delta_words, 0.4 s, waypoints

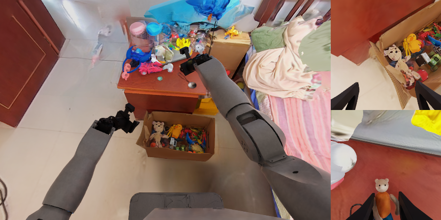R 106 726 669, -35 76 54, 83 -1 55, 30. L -177 815 379, 43 74 51, 77 0 -64, 71. Base. Camera 1244, 0 88 47, 100 0 0

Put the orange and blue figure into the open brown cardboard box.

R left 12 up 53 near 12 tipaway 0 close 30 L right 1 tipaway 0 open 1 B500500500
